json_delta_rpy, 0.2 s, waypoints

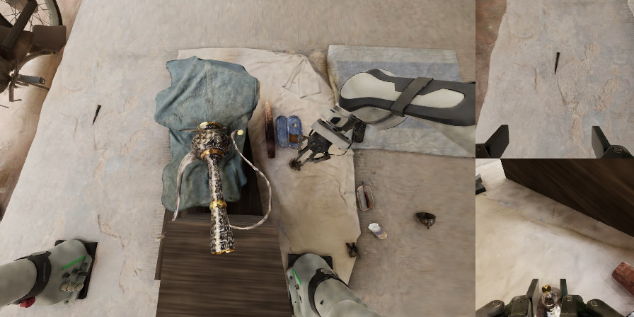R 425 -431 63, -61 47 -64, 61 79 0, 26. L 353 525 390, 47 0 -88, 1 -100 1, 88. Camera 298 -197 685, 20 3 -98, 5 -100 -2

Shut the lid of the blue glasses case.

{"right": {"position": {"x": 10.6, "y": -7.6, "z": 34.5}, "rotation": {"roll": 0.0, "pitch": -0.1, "yaw": -0.1}}}
